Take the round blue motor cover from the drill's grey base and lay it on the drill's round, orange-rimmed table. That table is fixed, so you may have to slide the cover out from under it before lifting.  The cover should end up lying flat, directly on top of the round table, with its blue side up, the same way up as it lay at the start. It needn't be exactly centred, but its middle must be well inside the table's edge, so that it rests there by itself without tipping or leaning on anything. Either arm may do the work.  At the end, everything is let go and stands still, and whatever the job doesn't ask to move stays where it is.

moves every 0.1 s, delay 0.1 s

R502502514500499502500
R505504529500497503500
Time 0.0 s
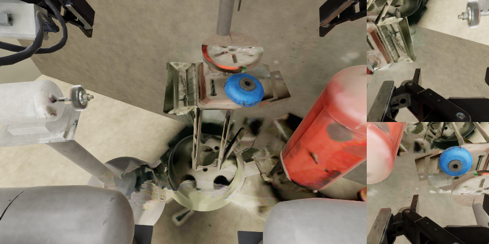C552 R577559344503588547400499508088e552517197 L442559353502587548400498508088e448518202

R507507543500496505500
R507509553499494506500
R508509558498493506500
R506506549498494505500
R506506550498494505500
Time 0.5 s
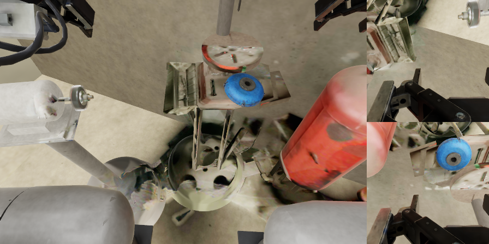C552 R579562356497587548400494504088e558508206 L442559353502587548400498508088e448518202

R506507550499493505500
R507508553499491506500
R506506544499492505500
R507509546499491504500
R506511548500490504500
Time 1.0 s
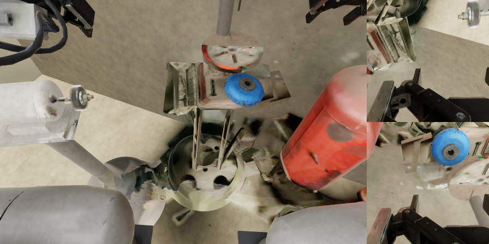C552 R581566370487588546401488495088e566499224 L442559353502587548400498508088e448518202

R506514551501488504500
R506512544500490503500
R507516544500488502500
R506518546501485502500
R505519545501483502500
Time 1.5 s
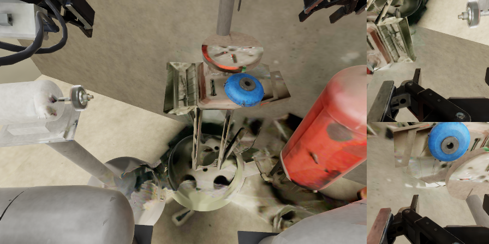C552 R583572383477587543403483481088e570494242 L442559353502587548400498508088e448518202

R506524545502480502500
R505527544502477501500
R504519535501482500500
R504520532502481499500
R501521531503479500500
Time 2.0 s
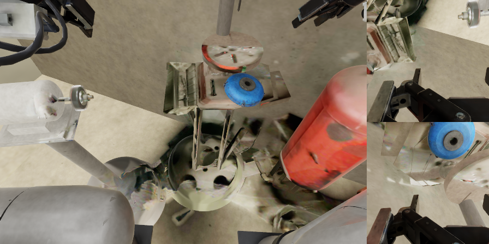C552 R584582395463585539412481457088e569493263 L442559353502587548400498508088e448518202

R500525529504475501500
R503529529505474500500
R503531527505473500500
R502533525505473500500
R501532521506473502500
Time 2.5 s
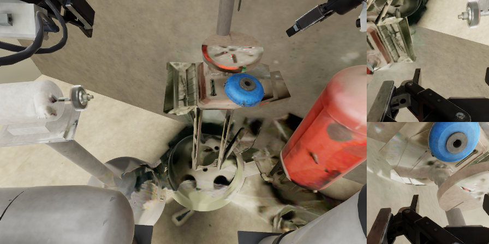C552 R582591402450581530430482431088e560496284 L442559353502587548400498508088e448518202

R500531519507473503500
R498529516507473504500
R497527514508473506500
R495525513508474507500
R495525511508474508500
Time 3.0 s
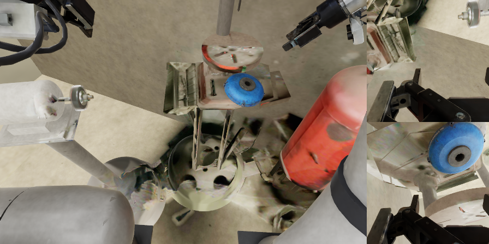C552 R581604405439577516459487410088e558506303 L442559353502587548400498508088e448518202

R494525509508474509500
R493524508508474509500
R492524507507474510500
R491523506507475511500
R490523504506475513500
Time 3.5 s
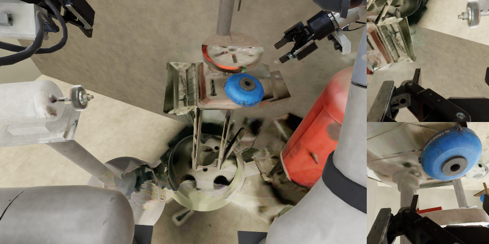C552 R577613404428570500492492401088e563517315 L442559353502587548400498508088e448518202

R490523502506475513500
R486527498504480514500
R483529495502485515500
R484525494501490513500
R483520494501495509500
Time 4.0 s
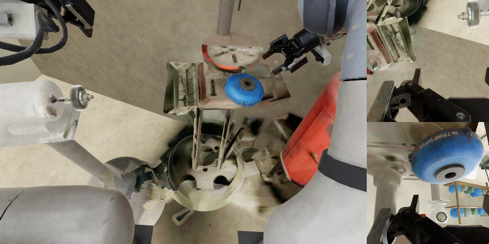C552 R571624402420558484518498402088e569529324 L442559353502587548400498508088e448518202

R484513495501498506500
R483506496502499504500
R483503496502500503500
R485504496502501502500
R486504496502502502500
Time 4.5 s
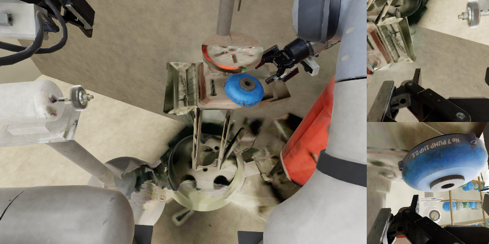C552 R565631399418554479523497403088e569534327 L442559353502587548400498508088e448518202

R487502497503502502500
R488501497503502502500e500488493
R488499498503502501500e501487492
R489498497503502501500
R492495496502502501500
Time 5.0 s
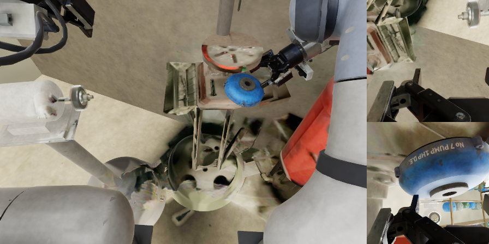C552 R562634398418553480523498403088e568533327 L442559353502587548400498508088e448518202

R496493495
R498492496
R499492496
R499493497
R499493497
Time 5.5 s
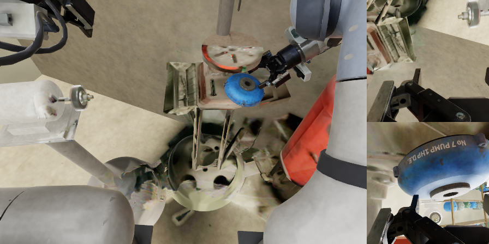C552 R560635398418553480522498402088e567532326 L442559353502587548400498508088e448518202

R499493497
R499493497
R499493497
R499493497
R499493498
R500495498
R501498498
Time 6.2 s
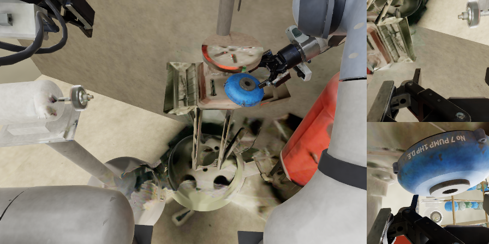C552 R560633398417553482521499402088e568531325 L442559353502587548400498508088e448518202

hold
R501502499
R500502499
hold
hold
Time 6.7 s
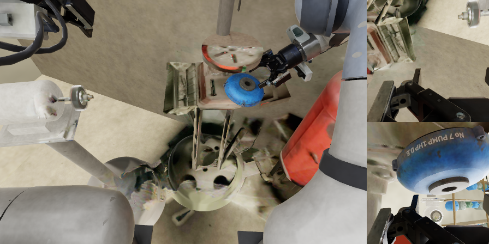C552 R560633397417553482520500402088e568530325 L442559353502587548400498508088e448518202

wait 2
R498502499503499504500
R494504498506499508500
R493504498506500509500
R492505499506501509500
R491504502505502509500
R490504504505503509500e512504500
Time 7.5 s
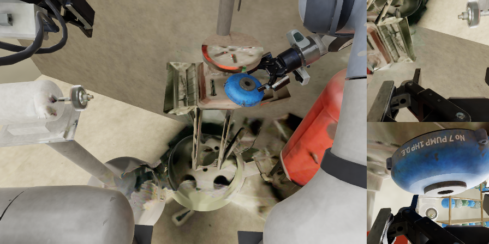C552 R558634395414549483523507403088e570530324 L442559353502587548400498508088e448518202

R489504505505503509500e513505500
R491503505504503508500
R495502505503503506500
R498501505502503504500
R498501507501503503500
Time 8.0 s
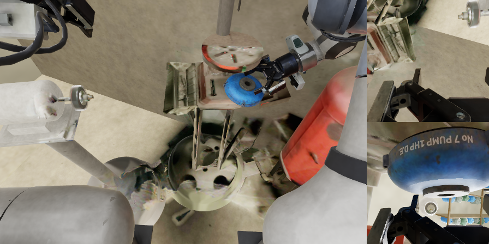C552 R556635394411543485523513403088e573530324 L442559353502587548400498508088e448518202

R498500507501503502500
R498500507501503502500
R498500507501503502500
R498500507501503502500
R498500507501503502500
R498500507500503502500
R498501506500502502500
R499501504
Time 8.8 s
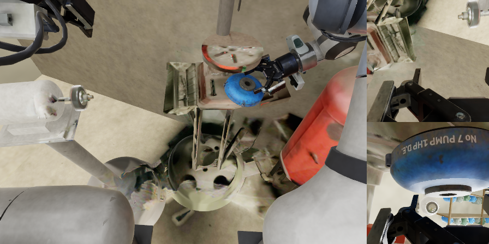C552 R556635395411543486522514403088e573530324 L442559353502587548400498508088e448518202

R499502504
R499502503
R499502503
R499502503
R499502503
R499502503
R499502503
R500503502
R500503501
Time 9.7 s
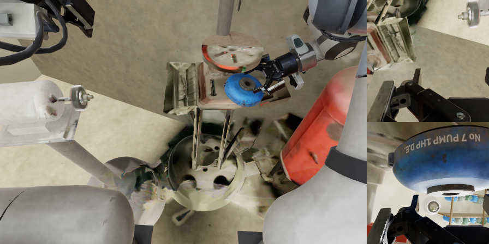C552 R555635396410542487520515403088e573530324 L442559353502587548400498508088e448518202

R501502501
R501502501
hold
hold
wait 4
R501499502
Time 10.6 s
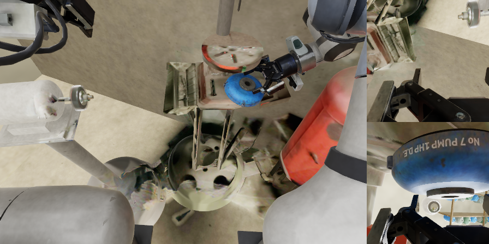C552 R555636396410542488520514403088e573531324 L442559353502587548400498508088e448518202

R501499502
hold
hold
R500499500500500500460
R500500500500500500460
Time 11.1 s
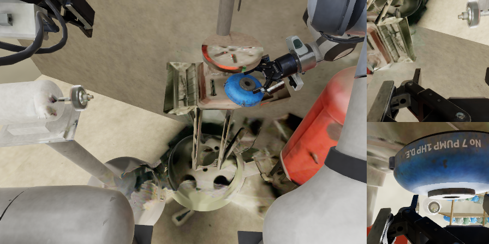C552 R555636396410542488520515403088e573531324 L442559353502587548400498508088e448518202

R500500499500500500460
R500500499500500500460
R499501499500500500460
R499501499500500500460
R499486503501499500460
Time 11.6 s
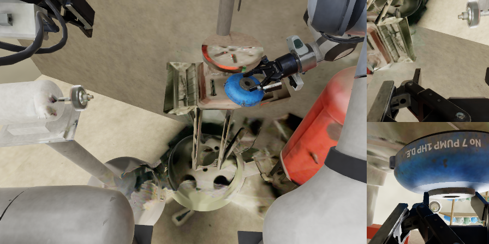C552 R555636396410542488520515403062e573531324 L442559353502587548400498508088e448518202

R499471507503499501490
R503461508502498500490
R507452508
R515444503500497498490e509477482
R522439496497496497490e512476480
R531437492496495496490
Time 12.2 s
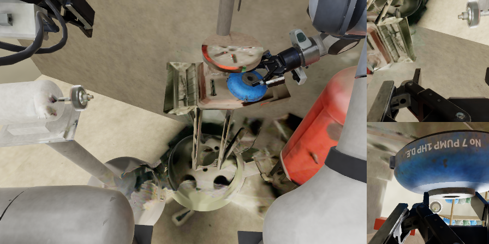C552 R559632400411544488521516404062e574531324 L442559353502587548400498508088e448518202

R537437492496494496490
R533444493496495497490
R533449500496496497490
R533453506495496496490
R532457510495496496490
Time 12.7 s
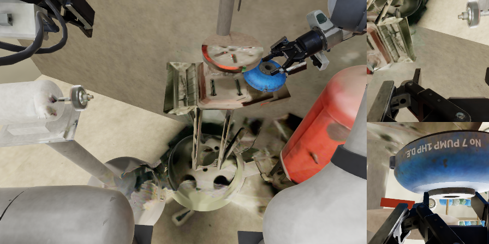C552 R572620399414549483525511404062e579530322 L442559353502587548400498508088e448518202

R534460517495500496490
R535462522495503496490e524518501
R536462524495506496490
R537449524496509498490
R538436523497511500490
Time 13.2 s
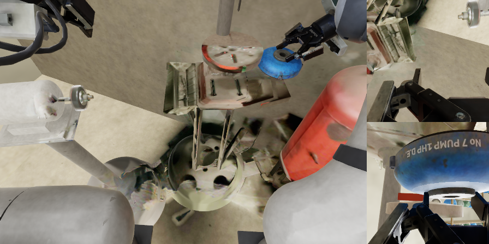C552 R584612407416553485521505402062e585535322 L442559353502587548400498508088e448518202

R529420515499514501490
R516430510500511502490
R507423503500511503490
R492420499500513503490
R487431498500511504490
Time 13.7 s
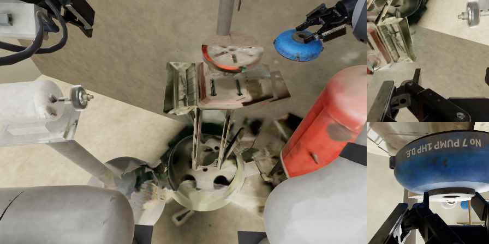C552 R596598413416555496507503400062e590535319 L442559353502587548400498508088e448518202

R480427496500514504490
R468437495501516503490
R456444495501517503490
R453451493501515503490
R445459488500515503490
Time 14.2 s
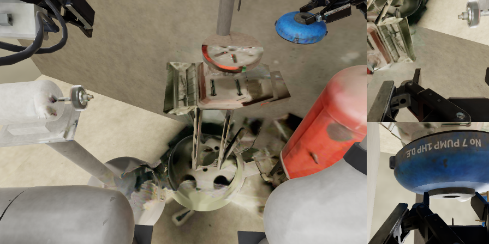C552 R591584415416554508492503400062e585522313 L442559353502587548400498508088e448518202

R443465486501516504490
R446470485501517504490
R446473482501515504490
R445474479501513503490
R445474479502512503490
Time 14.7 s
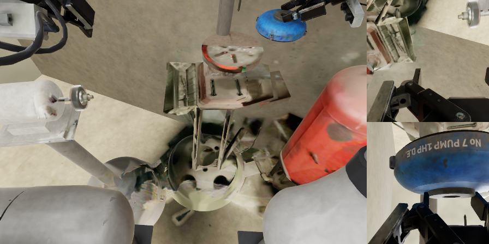C552 R574582414418554520478502403062e573508302 L442559353502587548400498508088e448518202

R443473479502509503490
R442473479502507503490
R443473479502505503490
R458471483503504503490
R460475484503504502490
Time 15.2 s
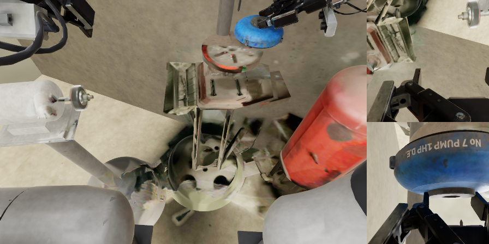C552 R555584409419554524472501404062e566500293 L442559353502587548400498508088e448518202

R460478484503504502490
R461479485503504502490
R465487486503503502490
R473493488503503502490
R482492491504502502490
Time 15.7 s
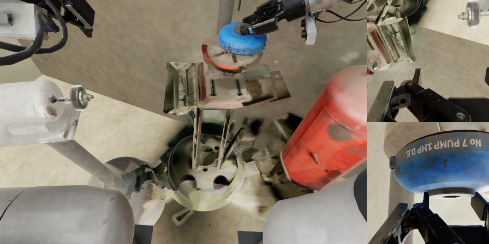C552 R543588406419553525470500404062e563498289 L442559353502587548400498508088e448518202

R489492492504502501490
R493490493504502501490
R494488495503502501490
R495488495503502501490
R495491494502502501490
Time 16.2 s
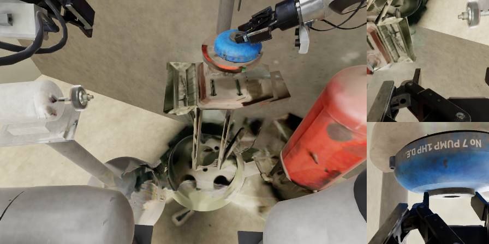C552 R541592404419553525470499405062e562498289 L442559353502587548400498508088e448518202

R495494493
R495497492
R496500491501502500490
R496503491
R496503491
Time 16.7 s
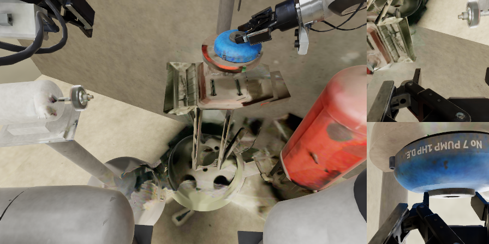C552 R541592404419552526470500405062e562498288 L442559353502587548400498508088e448518202

R496503491
R496503491
R496503490
R496503490
R497503490
